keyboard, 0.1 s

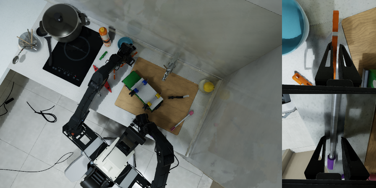R 39 1442 -20, 3 100 -2, 64 0 77, 24. L -61 1387 485, 34 87 36, 68 3 -73, 8. Camera 1458, 1 99 16, 100 -1 0

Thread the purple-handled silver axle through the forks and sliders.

R> a1 r2 w1 L> x8
